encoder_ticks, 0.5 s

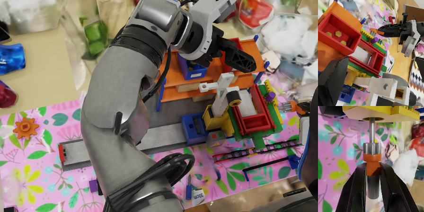R joints -51 -86 104 -13 12 2 -29, 235 -243 72, 69 21 -69, 71 -4 70, 14. L joints -93 26 -61 40 -71 62 -45, 304 -74 210, -16 -79 -59, -78 -27 57, 80. Camera 20 194 715, 40 -21 -89, -28 -95 10
1471,1067,3237,1902,2182,2074,1723,14,990,2348,1358,2504,1238,2751,1538,80

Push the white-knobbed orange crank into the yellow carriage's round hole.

1470,1071,3235,1897,2183,2080,1723,0,995,2367,1364,2477,1230,2759,1547,81
